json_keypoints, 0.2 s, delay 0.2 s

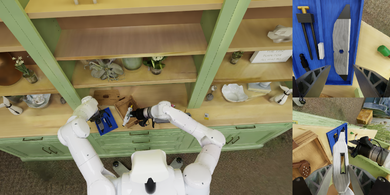R 471 106 197, 25 76 -60, -22 65 73, 30. L 535 372 45, 15 8 -99, -43 90 0, 44. Camera -85 4 1265, 54 -2 -84, -7 -100 -2
{"right": {"points": [440.7, 15.3, 269.3, 476.1, 89.9, 178.8, 465.2, 122.5, 215.2]}, "left": {"points": [516.5, 362.4, 163.5, 521.0, 400.7, 45.4, 548.8, 343.0, 45.2]}}

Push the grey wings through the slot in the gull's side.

{"right": {"points": [440.7, 15.2, 269.3, 472.8, 99.7, 189.7, 468.4, 112.7, 204.3]}, "left": {"points": [518.7, 363.0, 152.3, 523.2, 402.0, 34.3, 551.4, 343.3, 34.0]}}
